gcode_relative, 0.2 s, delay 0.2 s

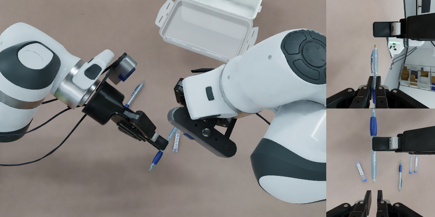R 296 -62 170, 23 33 -91, 44 80 40, 14. L 224 -4 160, -45 -79 -41, -25 -33 91, 8. Camera 0 -3 799, 43 -1 -90, 0 -100 1

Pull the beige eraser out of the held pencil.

T1 G91 G1 X0.0 Y0.0 Z0.0 A0.0 B0.0 C0.0 S13.8
T2 G91 G1 X0.0 Y0.0 Z0.0 A0.0 B0.0 C0.0 S0.4
